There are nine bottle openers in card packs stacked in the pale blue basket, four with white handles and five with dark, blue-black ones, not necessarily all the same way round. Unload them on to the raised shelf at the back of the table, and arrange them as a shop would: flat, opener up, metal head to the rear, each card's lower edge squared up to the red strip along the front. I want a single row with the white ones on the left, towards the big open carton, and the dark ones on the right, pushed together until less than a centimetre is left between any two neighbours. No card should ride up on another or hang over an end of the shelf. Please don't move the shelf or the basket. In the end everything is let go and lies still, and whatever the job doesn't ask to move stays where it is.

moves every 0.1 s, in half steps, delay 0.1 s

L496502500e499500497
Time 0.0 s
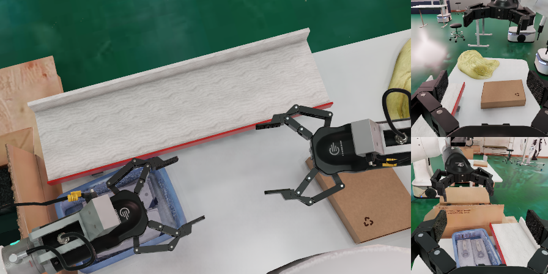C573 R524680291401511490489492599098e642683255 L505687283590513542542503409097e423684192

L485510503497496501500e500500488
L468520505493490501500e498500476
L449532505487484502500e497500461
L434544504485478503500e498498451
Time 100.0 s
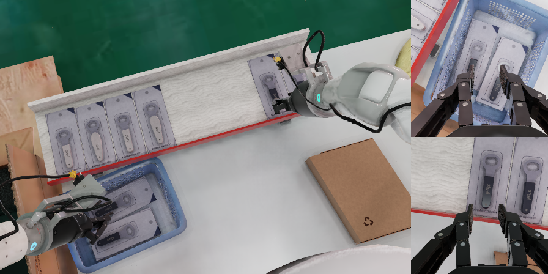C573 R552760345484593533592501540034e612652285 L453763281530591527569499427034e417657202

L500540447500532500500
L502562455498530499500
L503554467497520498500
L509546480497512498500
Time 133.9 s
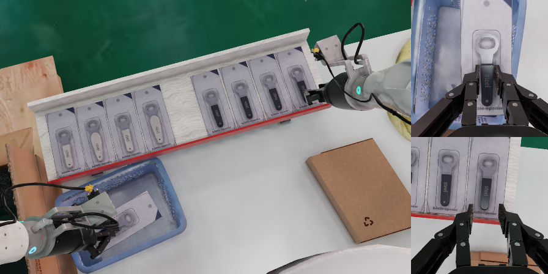C573 R570760350485592536593502536034e625653280 L458766276535592517555494417020e418658208

L525492549504484500490
L526494547503484499490
L531496559499470497490
L533492551501482498490
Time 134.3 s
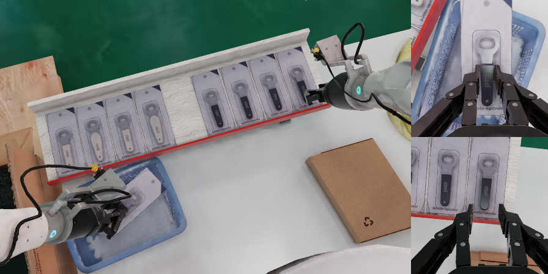C573 R570760350485592536593502536034e625653280 L463765286531592523570494429020e420657212

L532492553500484500490
L535494561498474499490
L534490554501482498490
L532492553502482501490
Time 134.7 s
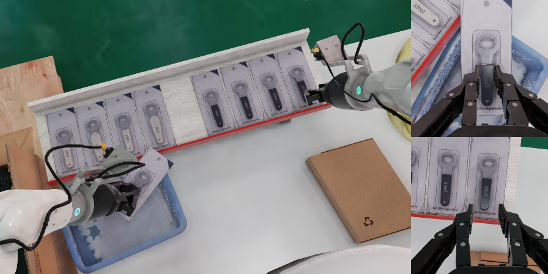C573 R570760350485592536593502536034e625653280 L469765295528592526581492442020e423657220

L535494561499472502490
L534490549502484501490
L535490552502482501490
L531496559501470503490
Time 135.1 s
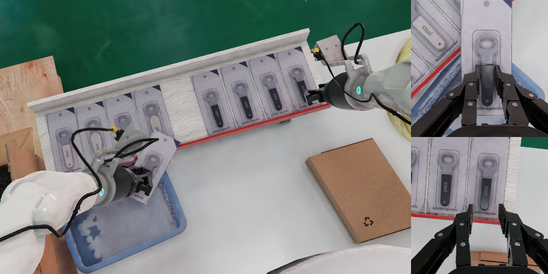C573 R570760350485592536593502536034e625653280 L474765304522593529590491458020e428656228

L533490548503484504490
L535490547504486505490
L535494556504472505490
L547492568509470505490
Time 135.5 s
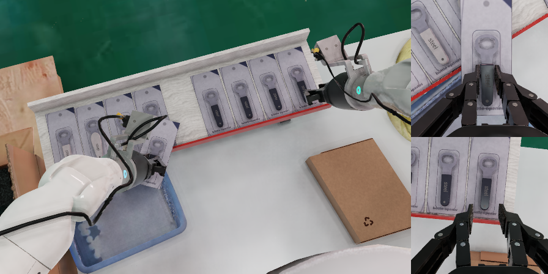C573 R570760350485592536593502536034e625653280 L479765314514593533597493477020e436655237

L548490569511470504490
L546494565507472504490
L548496566503472502490
L536496541502482501490
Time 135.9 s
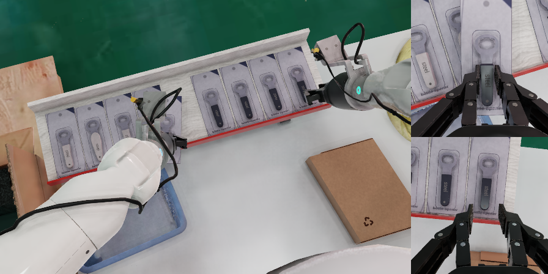C573 R570760350485592536593502536034e625653280 L485765327503592539600496502020e449656247

L541498537500484500490
L533502544500476500490
L540498543501480498490
L542508528501488498490
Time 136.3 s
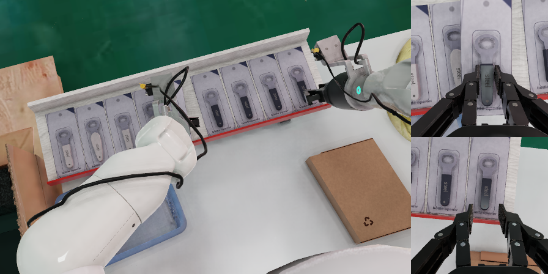C573 R570760350485592536593502536034e625653280 L490765336496592540598497518020e463657254

L526518519501490498490
L522520515500492500490
L515516513500492500490
L516510512
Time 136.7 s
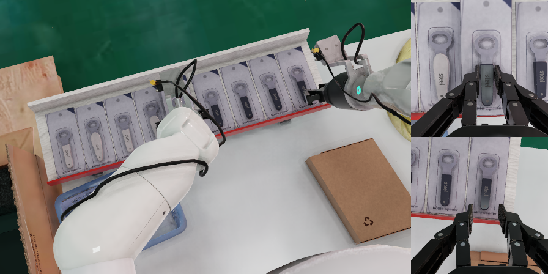C573 R570760350485592536593502536034e625653280 L494768339493592539596496527020e472660257

L511510504
L505510503
L502512501
L503512502
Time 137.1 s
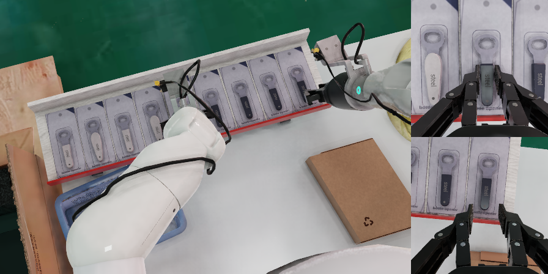C573 R570760350485592536593502536034e625653280 L496771340493592539596496527020e475661257

L503508502
hold
L501498503
L500496504
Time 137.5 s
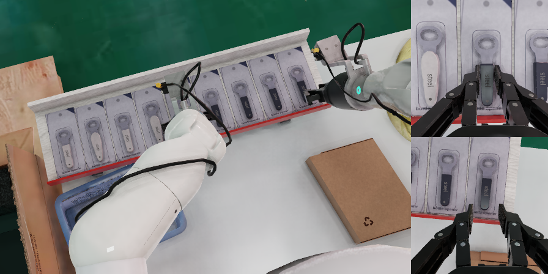C573 R570760350485592536593502536034e625653280 L496773340493592539596496527020e475663257

L500496504
L501496503
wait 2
L499500502500500500506
hold
L500502500498500499509
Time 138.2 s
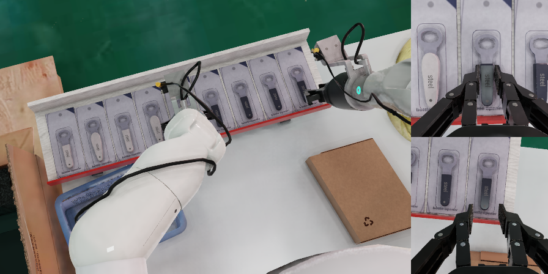C573 R570760350485592536593502536034e625653280 L496773340493592539596496527020e476662257

hold
L503500499500498500514
hold
L503502499500502500511
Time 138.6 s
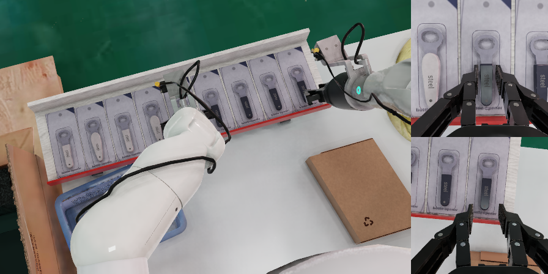C573 R570760350485592536593502536034e625653280 L496773340493592539596496528027e476662257

hold
hold
hold
hold
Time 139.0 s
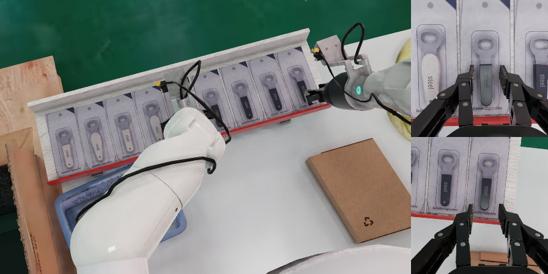C573 R570760350485592536593502536034e625653280 L496773340493592539596496527033e476662257

hold
R500500500500500500540 L498480495
R500500500500500500540 L496458491498502499500
R500500500500500500540 L473446483498506499500
R500500500500500500534 L451448472497508501500
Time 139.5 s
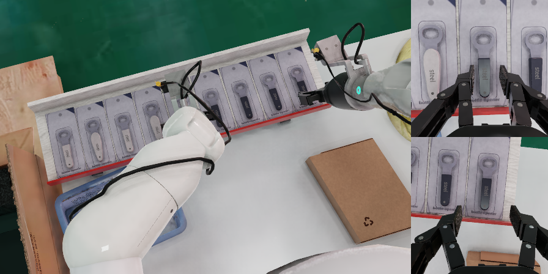C573 R570760350485592536593502536069e625653280 L497768338495592538597495525033e472660257

R500500500500500500523 L445462471497506501500
R500500500500500500512 L441468471497506501500
L440474464497508498500
L430476461497506498500
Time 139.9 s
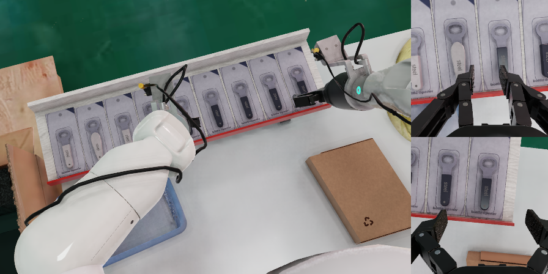C573 R570760350485592536593502536097e625653280 L488762331498593536598496518033e460654253

L448482475
L450482474497504501540
L451478465497510501540
L433476460498508499540
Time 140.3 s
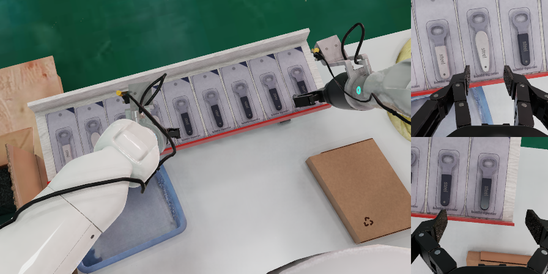C573 R570760350485592536593502536097e625653280 L479758324500594534599495513054e449652248

L449484473498504499534
L454486476498502499522
L465484476498504499511
L460484477498502499500
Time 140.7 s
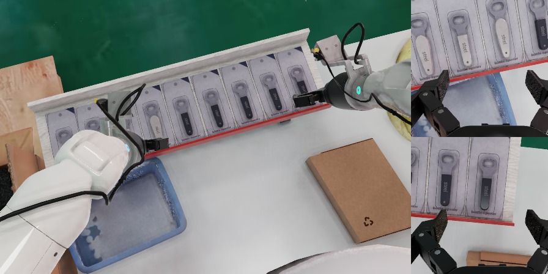C573 R570760350485592536593502536097e625653280 L470756318502595532600495508096e440650241

L467486481498504499500
L476488486
L481490489
L486492492500502500500
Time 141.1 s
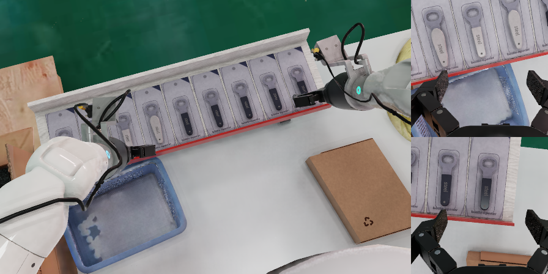C573 R570760350485592536593502536097e625653280 L464754314503595531600494506097e435649237

L486492492
L486492492500502500500
L486492492
L486492492499502502500
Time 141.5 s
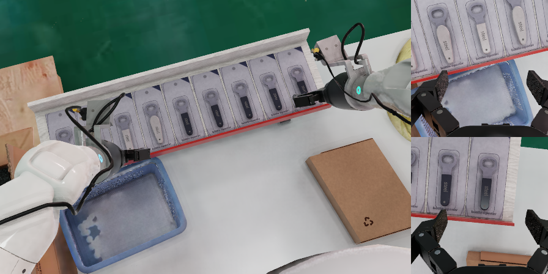C573 R570760350485592536593502536097e625653280 L462753312504595531600494505097e434648235

L491492495
L496494500
L497496501
hold
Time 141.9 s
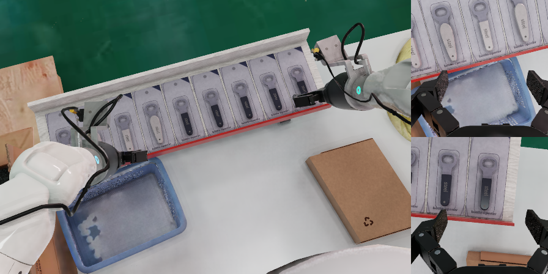C573 R570760350485592536593502536097e625653280 L460752312503595530600495504097e433648234

hold
hold
hold
hold
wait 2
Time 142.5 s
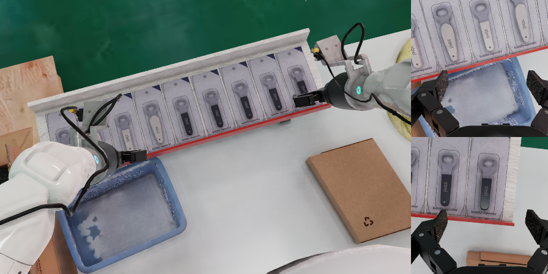C573 R570760350485592536593502536097e625653280 L460752312503595530600495504097e433648234

hold
hold
hold
hold
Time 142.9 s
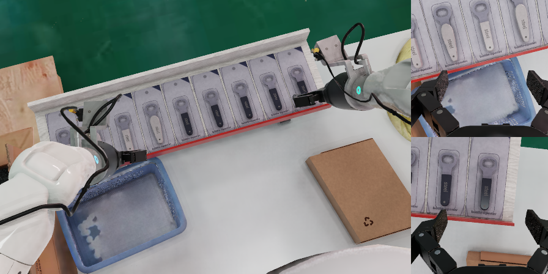C573 R570760350485592536593502536097e625653280 L460752312503595530600495504097e433647234

hold
hold
hold
hold
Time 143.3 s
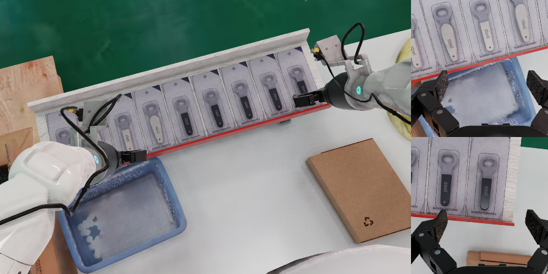C573 R570760350485592536593502536097e625653280 L460752312503595530600495504097e433647234

done
